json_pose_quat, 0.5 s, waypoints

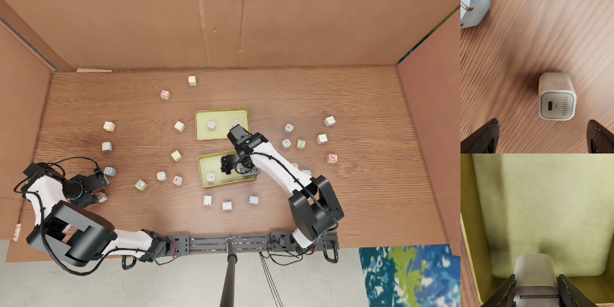R 278 -74 62, 2 1 -100, 99 14 2, 29. L 192 509 66, 2 2 -100, -85 -53 -3, 59. Camera 65 1 932, 29 -1 -96, -4 -100 0
{"right": {"position": [0.278, -0.074, 0.062], "rotation": [0.002, 0.657, 0.754, 0.010], "gripper": 0.029}, "left": {"position": [0.192, 0.509, 0.066], "rotation": [0.014, -0.875, 0.485, -0.002], "gripper": 0.059}}

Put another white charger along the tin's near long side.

{"right": {"position": [0.259, -0.098, 0.041], "rotation": [0.001, 0.656, 0.755, -0.007], "gripper": 0.019}, "left": {"position": [0.185, 0.501, 0.029], "rotation": [-0.008, -0.879, 0.477, 0.001], "gripper": 0.060}}
